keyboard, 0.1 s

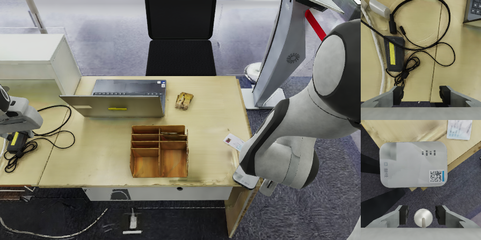R 315 762 395, 1 100 0, 59 0 81, 42. L -549 691 510, 10 99 -8, 99 -9 10, 58. Camera 807, 0 76 65, 100 -1 0

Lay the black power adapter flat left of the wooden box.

L> a10 f3 w4 i1 q1 j1 z9
